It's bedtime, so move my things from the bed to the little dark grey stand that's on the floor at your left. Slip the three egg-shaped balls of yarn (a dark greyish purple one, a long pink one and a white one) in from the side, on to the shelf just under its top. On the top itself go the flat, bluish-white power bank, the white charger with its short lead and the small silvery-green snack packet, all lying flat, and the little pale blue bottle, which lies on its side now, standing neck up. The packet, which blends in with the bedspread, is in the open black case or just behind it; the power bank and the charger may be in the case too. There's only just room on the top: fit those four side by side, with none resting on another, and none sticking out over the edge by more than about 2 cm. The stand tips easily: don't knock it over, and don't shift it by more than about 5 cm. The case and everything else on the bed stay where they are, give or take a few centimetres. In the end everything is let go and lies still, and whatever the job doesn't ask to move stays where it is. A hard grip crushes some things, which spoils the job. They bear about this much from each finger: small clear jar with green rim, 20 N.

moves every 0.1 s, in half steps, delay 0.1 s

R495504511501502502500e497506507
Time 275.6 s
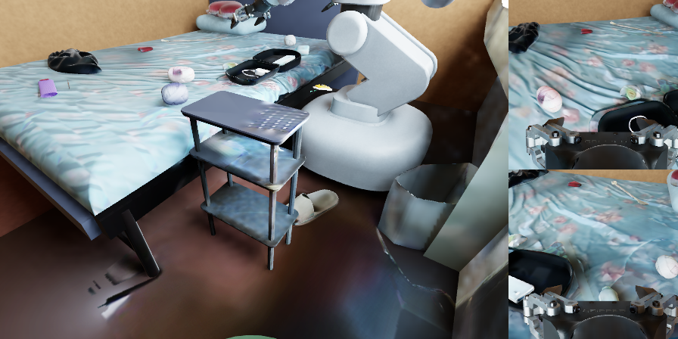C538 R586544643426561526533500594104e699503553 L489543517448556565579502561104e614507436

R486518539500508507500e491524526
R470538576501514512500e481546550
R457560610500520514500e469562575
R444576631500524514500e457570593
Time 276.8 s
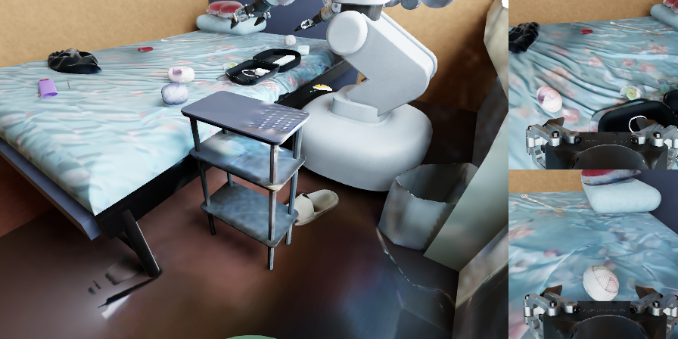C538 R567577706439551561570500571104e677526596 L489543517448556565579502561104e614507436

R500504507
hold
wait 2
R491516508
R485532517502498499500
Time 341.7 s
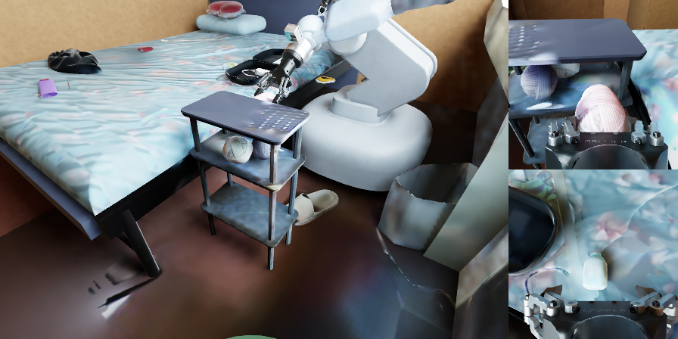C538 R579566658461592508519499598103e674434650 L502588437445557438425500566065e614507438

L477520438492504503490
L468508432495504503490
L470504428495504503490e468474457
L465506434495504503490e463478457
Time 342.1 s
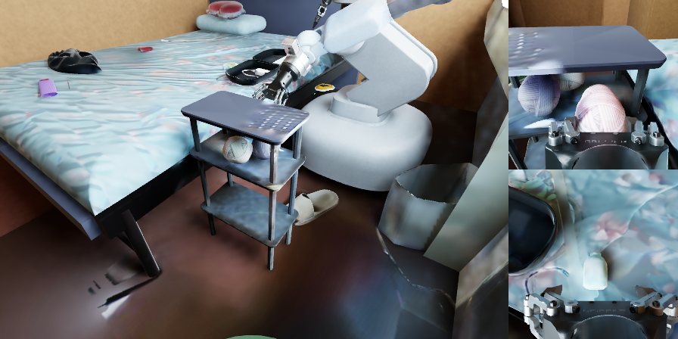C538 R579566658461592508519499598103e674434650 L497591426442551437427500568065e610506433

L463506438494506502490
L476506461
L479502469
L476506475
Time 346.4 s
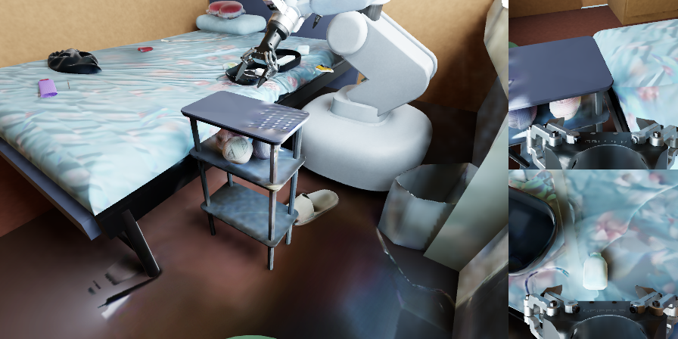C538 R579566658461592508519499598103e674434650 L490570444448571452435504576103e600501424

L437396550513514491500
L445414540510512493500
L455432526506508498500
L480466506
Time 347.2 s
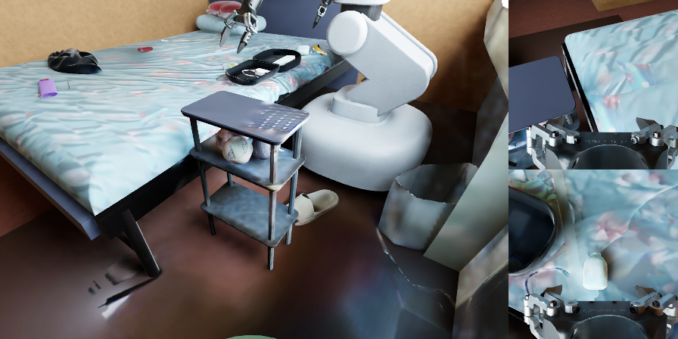C538 R579566658461592508519499598103e674434650 L478551454450579464444501583103e574488411

L494498502e496498498
L481498504498506501500e485490496
L461498510495514503500e469478490
L444498514495520506500e452468487
L431498523493526507500e438458487
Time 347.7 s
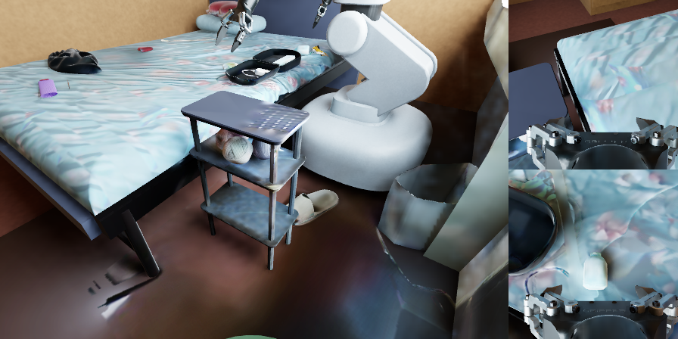C538 R579566658461592508519499598103e674434650 L473550457446577467449501586103e570485410

L419498531490530507500e420450489
L407500545488536508500e405442495
L403504560488542508500e393436503
L403508574487546506500e385430513
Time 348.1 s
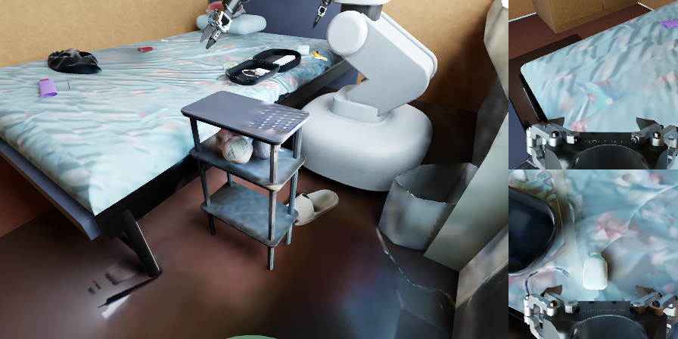C538 R579566658461592508519499598103e674434650 L455549467434572478471503596103e553474408

L406512589486550505500e378430528
L411516607486554505500e372428544
L423522621487556502500e373430558
L436530636487558499500e372432575
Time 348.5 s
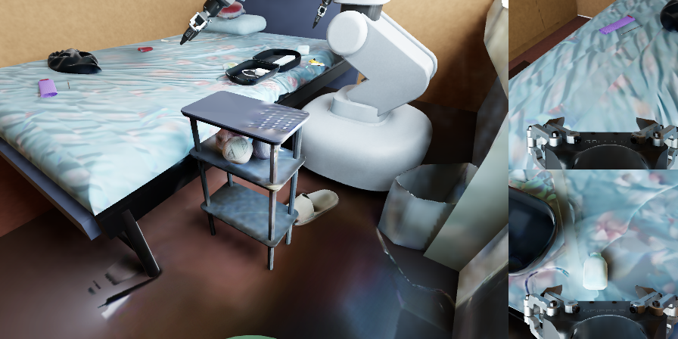C538 R579566658461592508519499598103e674434650 L437551489427568499508510599103e529460415

L450536646487560499500e378438591
L469542657488562496500e384446606
L489548658488562493500e396452617
L509550661488562493500e406460628
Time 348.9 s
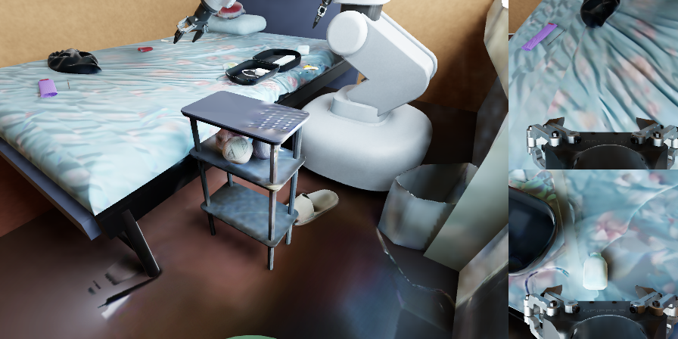C538 R579566658461592508519499598103e674434650 L431558523434570527551515585103e505448434

L531558655487562492500e419470636
L550560650488560489500e432480638
L563558641489556488500e446488637
L574556629489552488500e459496635
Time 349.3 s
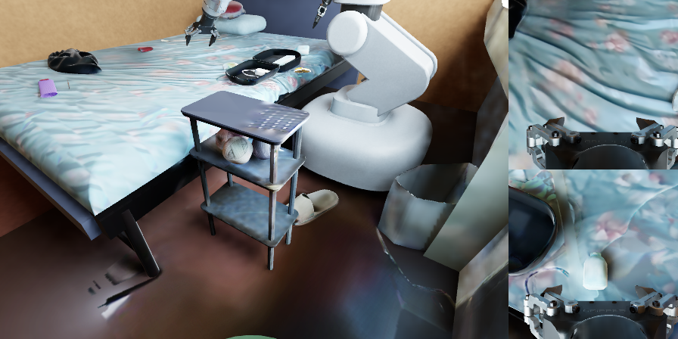C538 R579566658461592508519499598103e674434650 L441569556456577547583515553103e489442461

L579554615489548488500e471502627
L581550600490544490500e483506616
L578544582492538491500e491508603
L572538567492532491500e497508587
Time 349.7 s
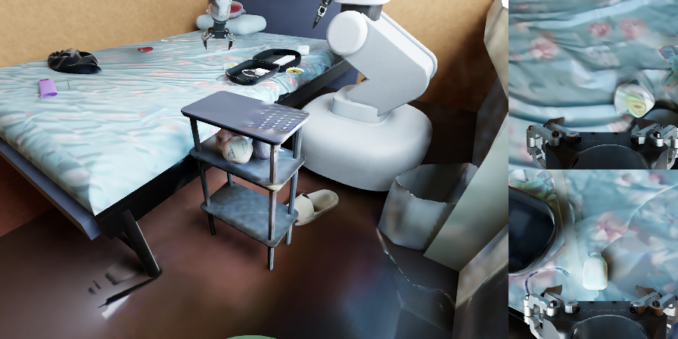C538 R579566658461592508519499598103e674434650 L459579580481583553597509521103e484442485

L559528551494526492500e500508570
L542520537497518495500e502506549
L521514517496510498500e502504528
L509508506e501502512
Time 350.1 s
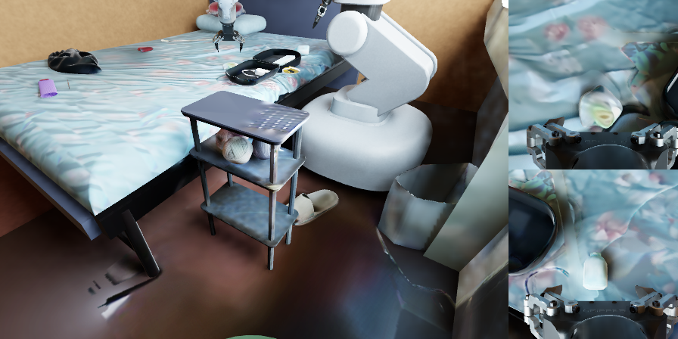C538 R579566658461592508519499598103e674434650 L471584589494585552600504505103e483443498

hold
hold
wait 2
L499512506
L499526513500504500500
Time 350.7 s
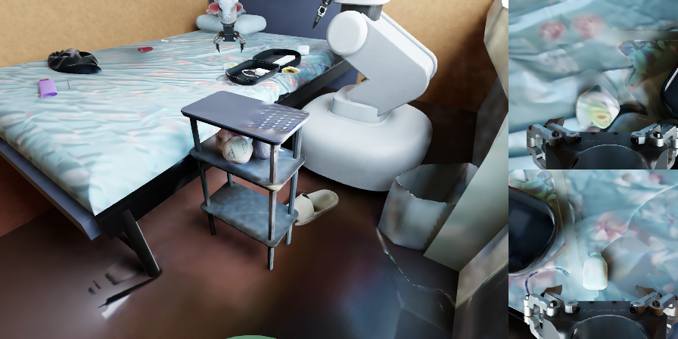C538 R579566658461592508519499598103e674434650 L471585590494586551600504504103e483445500

L499544520
L495550525
L497536517
L496528515
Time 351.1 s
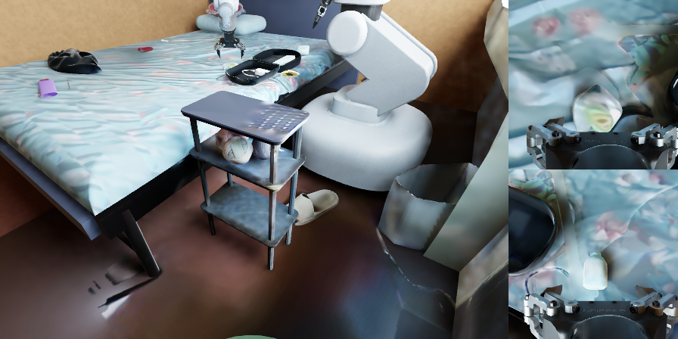C538 R579566658461592508519499598103e674434650 L472593593496586551600504502103e484451505

L495526518501500502500
L500526517
L497522514
L496514508
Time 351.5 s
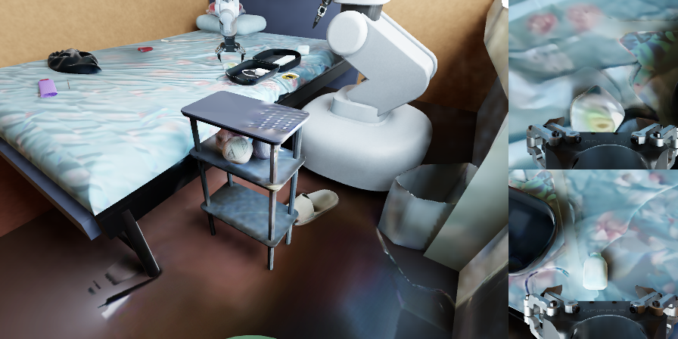C538 R579566658461592508519499598103e674434650 L471598596495586551600505501103e484456509

L498512508
L498510508
L500510510
L498510508
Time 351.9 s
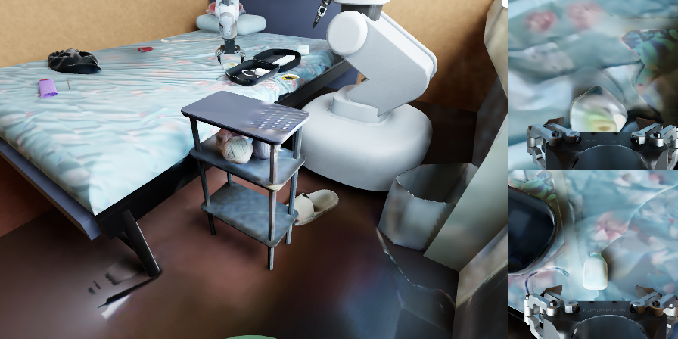C538 R579566658461592508519499598103e674434650 L471601598495586551600505501103e485458510

L498510508
L500510507
L499504506
hold
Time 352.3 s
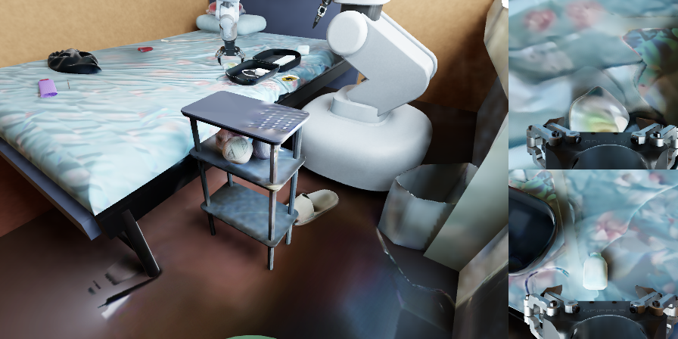C538 R579566658461592508519499598103e674434650 L471603599495586551600505501103e485460512

hold
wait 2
L500500500502500499495
L500500500500500500495
L499500498500500500490
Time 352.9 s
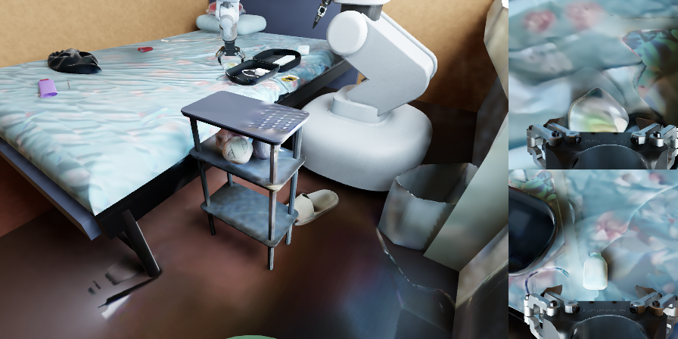C538 R579566658461592508519499598103e674434650 L471602599495585552600505501101e485460512

L499500498500500500490
L500500500500500500490
L500500500500500500490
L500500500500500500490
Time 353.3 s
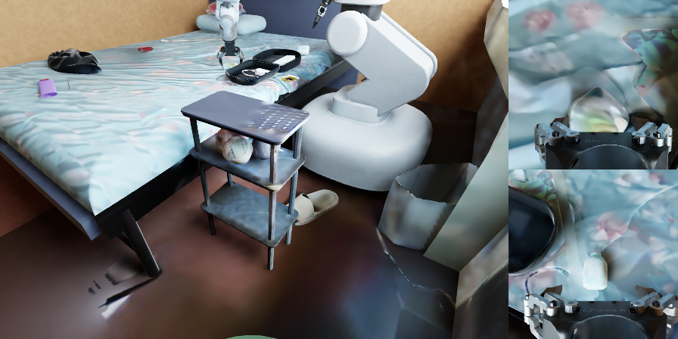C538 R579566658461592508519499598103e674434650 L471603599495586552600505501089e485460512

L500500500500500500490
L500500500500500500490
L500500500500500500495
L500500500500500500495
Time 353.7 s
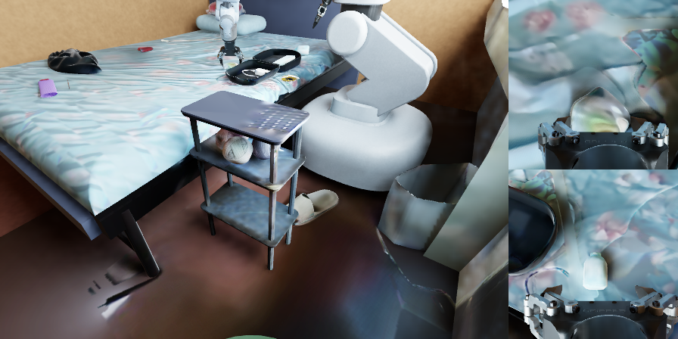C538 R579566658461592508519499598103e674434650 L471603599495586552600505501085e485460512

L499486498500500500495
L499474498500500500505
L500446500
L500426500
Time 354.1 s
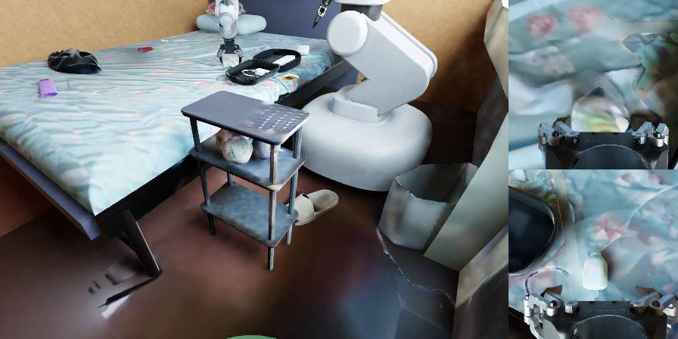C538 R579566658461592508519499598103e674434650 L471599599495586552600504501085e485457511

L498434501
L500454500
L505482497
L502494499
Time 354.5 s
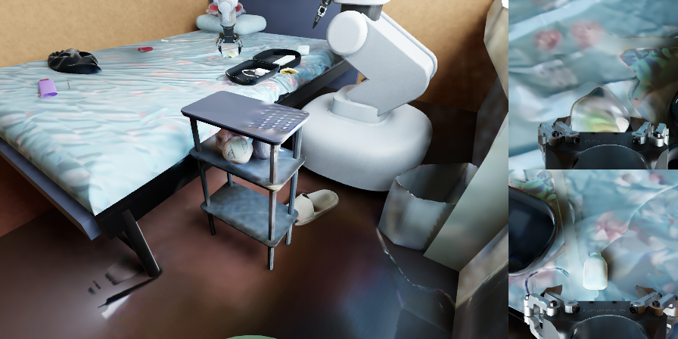C538 R579566658461592508519499598103e674434650 L471588600495585552600505501085e484449507

hold
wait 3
L497500495e499500496
L485494489503500498500e496502481
L468488481509498496500e492508457
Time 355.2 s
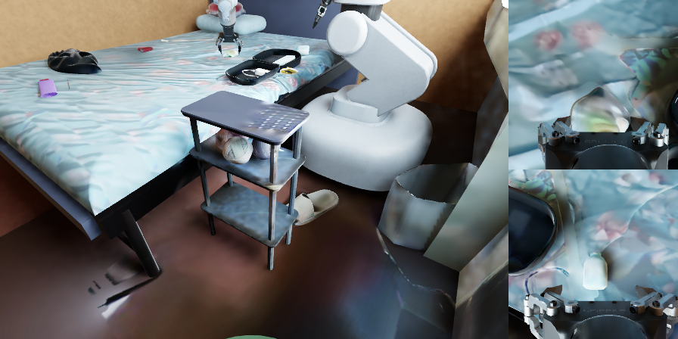C538 R579566658461592508519499598103e674434650 L470587599496585552600504501085e484449505

L444480468514494495500e492512435
L432476450515492494500e493514415
L418470430517492496500e498516397
L407466406518490498500e505518383
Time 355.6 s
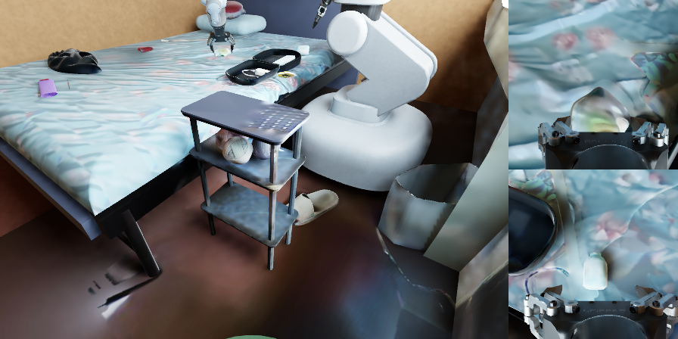C538 R579566658461592508519499598103e674434650 L460583591498580559600500504085e483451492

L401464381519490499500e515520371
L400464350517490500500e527520363
L404466318514490503500e541516358
L416468289511490505500e556514355
